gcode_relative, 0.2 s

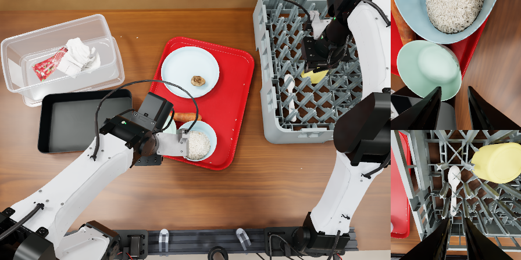R 432 -284 160, -2 0 -100, -1 -100 0, 22. L 246 137 89, 19 -1 -98, -98 0 -19, 37. Camera 66 30 789, 30 -1 -95, -2 -100 0

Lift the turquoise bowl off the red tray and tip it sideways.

T1 G91 G1 X0.0 Y0.0 Z0.0 A0.0 B0.0 C0.0 S22.2
T2 G91 G1 X-5.6 Y3.1 Z-0.6 A0.4 B-0.4 C0.2 S35.7
